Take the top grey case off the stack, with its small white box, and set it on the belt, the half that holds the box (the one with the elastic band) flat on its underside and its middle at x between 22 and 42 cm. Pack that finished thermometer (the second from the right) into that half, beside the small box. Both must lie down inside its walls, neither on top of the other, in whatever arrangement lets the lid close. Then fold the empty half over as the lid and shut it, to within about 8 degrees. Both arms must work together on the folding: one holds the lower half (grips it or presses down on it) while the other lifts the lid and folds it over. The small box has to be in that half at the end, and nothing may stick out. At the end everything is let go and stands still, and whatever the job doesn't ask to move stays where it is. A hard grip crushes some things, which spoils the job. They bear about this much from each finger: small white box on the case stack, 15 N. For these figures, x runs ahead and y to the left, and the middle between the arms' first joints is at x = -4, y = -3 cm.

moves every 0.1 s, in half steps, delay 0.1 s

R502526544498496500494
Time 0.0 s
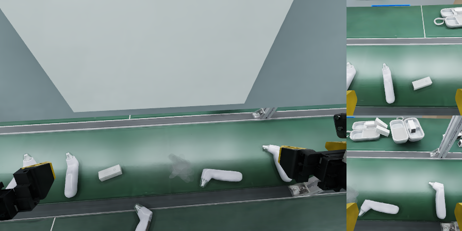C550 R570576293493554584600499509093 L424576282491554584599500510093

R504552591498492500494
R511574629496490500491
R527572651500498498494
R533558657508500495491
R529548659515498493494
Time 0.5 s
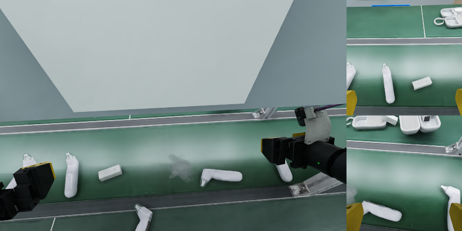C550 R569594313482563576598504520080 L424576282491554584599500510093

R525542659517496493491
R521544660517494493494
R517542658516492495491
R517540660516490495494
R514526664521490494491
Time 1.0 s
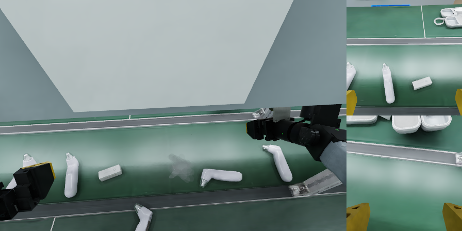C550 R572614339478567571597506525066 L424576282491554584599500510093

R510516665523486494494
R502512663519486494490
R497512658514486495493
R482510661499490492489
R474512662485496489492
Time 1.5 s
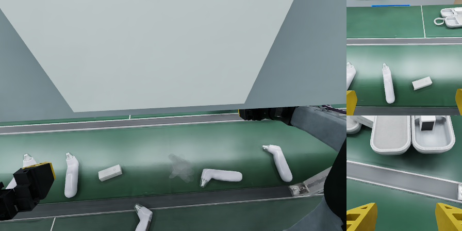C550 R574623370474566571595504531051 L424576282491554584599500510093

R467510656471502486487
R465522634457508484491
R480536567459510489500
R496550506462512493500
R508558458464510499500
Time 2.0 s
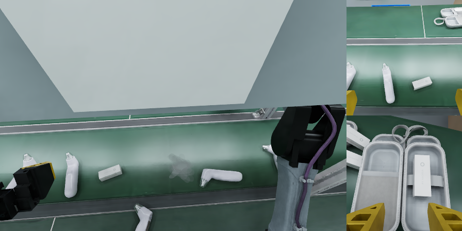C550 R565620399478573564594499534039 L424576282491554584599500510093

R510542473476508498500
R509528487486508499500
R510520497492506499500
R508516501494504499500
R506512502
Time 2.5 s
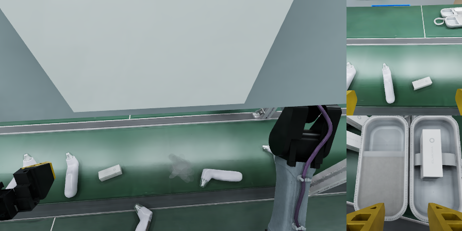C550 R566624395480579558595501531039 L424576282491554584599500510093

R504506500
hold
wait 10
R495516518
R491534533502502500500
R491554537
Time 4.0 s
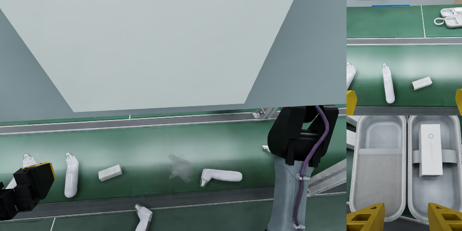C550 R567626397481580557595502530039 L424576282491554584599500510093

R487572531
R488566521
R489554517
R489538513
R489528511
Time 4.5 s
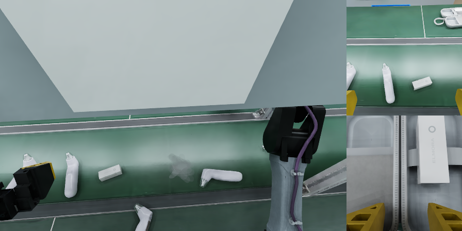C550 R567635399482580557596502528038 L424576282491554584599500510093

R489522509
R490522505
R488522503
R488524503
R490520503
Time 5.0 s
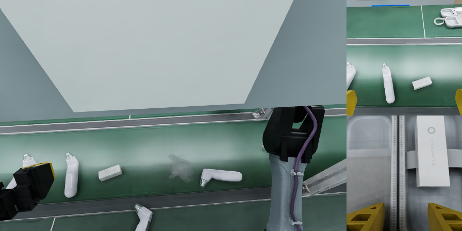C550 R568636400482579558596502528038 L424576282491554584599500510093

R490514501
R490508499
R492500499
R496498502
hold
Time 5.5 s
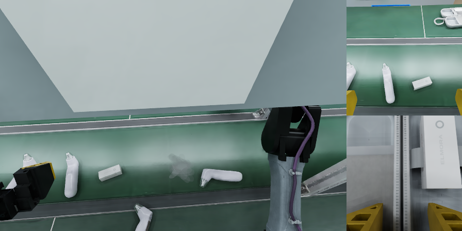C550 R566638400481580557596502529038 L424576282491554584599500510093

hold
hold
R502498500500500500462
R502498500500500500462
R502498500500500500484
R502504494496502500487
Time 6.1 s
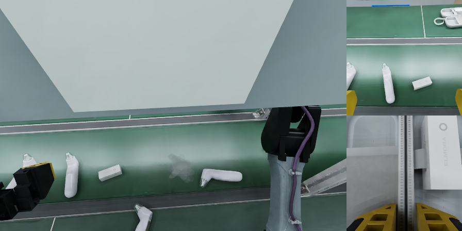C550 R566638401481579559596502529014 L424576282491554584599500510093

R502504494496502500487
R500504496496500500487
R501472494
R501442494
R474436476498504500490
R451434462502508500490
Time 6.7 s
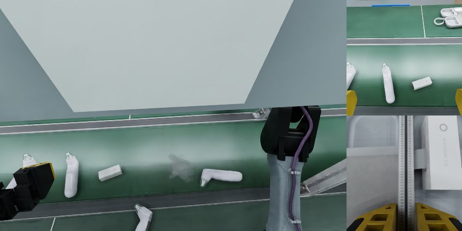C550 R567635400483581557596501527014 L424576282491554584599500510093

R415448437502514500490
R390436428508514501490
R376442427512516499490
R377444433516518501490
R387448436518522502490
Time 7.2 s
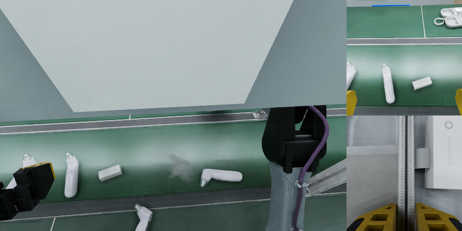C550 R547636384489585552598500520014 L424576282491554584599500510093

R393448437518526504490
R399444439520528506490
R395446435518528505490
R397448433518530505490
R397450431518530505490
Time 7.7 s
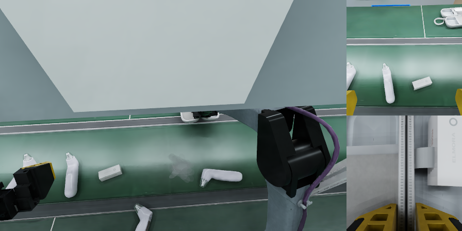C550 R523637367497584553600498509014 L424576282491554584599500510093

R403448432518532505490
R409442432518534505490
R413440432518534505490
R416442431516536503490
R413442432516536503490
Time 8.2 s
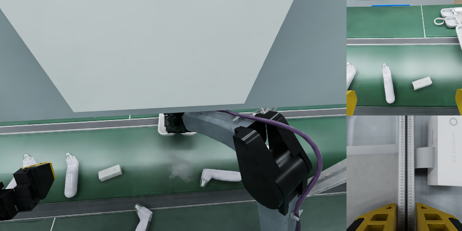C550 R500639350504584554600497498014 L424576282491554584599500510093

R411444436516536503490
R415468435512536501490
R426492428506536497490
R436506428504530494490
R441510433506526495490
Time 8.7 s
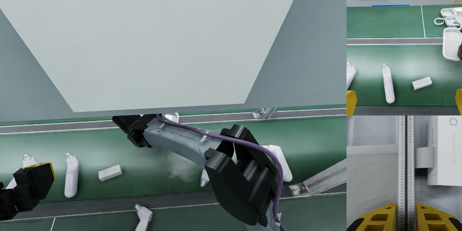C550 R476636335509582557599501484014 L424576282491554584599500510093

R447514441506520495490
R448518447508516495490
R475506468508512495490
R499492486506510495490
R518476504508508495490
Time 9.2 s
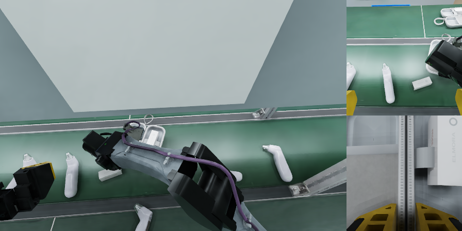C550 R464644323512582556598500479014 L424576282491554584599500510093

R519470514508508495490
R519470514508506495490
R517470513508504495490
R515476513506504495490
R511480511504502496490
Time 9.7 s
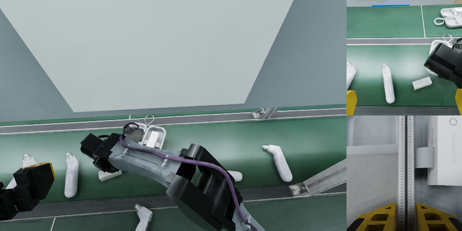C550 R465642324515580558597499477014 L424576282491554584599500510093

R507482509
R504490504
R502494498
R498494498
R496494498
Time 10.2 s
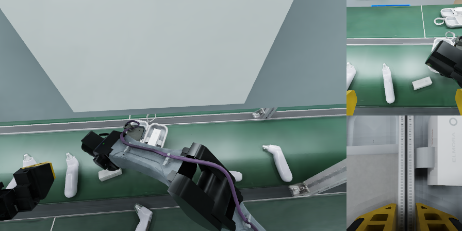C550 R466641325516579559597498476013 L424576282491554584599500510093

R496494498
R496494498
R496494498
R496494498
R498494498
R498494498
R498494498
R498518498498500504490
R498538498494498505490
R498556498492498505490
R496566498492498505490
R492566501494500505490
R494568503494500505490
R496562502494500503490
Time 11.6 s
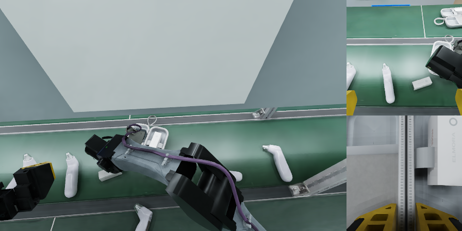C550 R466645325515580558597499476013 L424576282491554584599500510093

R500560500492500501490
R500556500492500499490
R502554500492500499490
R502552498492500497519
R504554498492500497519
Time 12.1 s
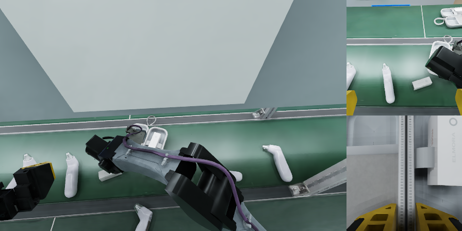C550 R466646325513581558597501476016 L424576282491554584599500510093

R504550498492500495516
R506546495492500495500
R504530494494498496500
R501510494
R498468500
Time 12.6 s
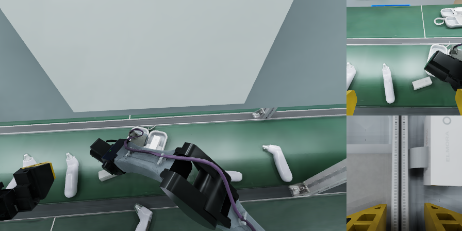C550 R467653325515582555597498476031 L424576282491554584599500510093

R498436500
R508418497498492500500 L526538526490504501495
R522400496498482500500 L550578552480506502495
R563406485490458495506 L566606572474506502493
R596416478487438493506 L540600578477484508495
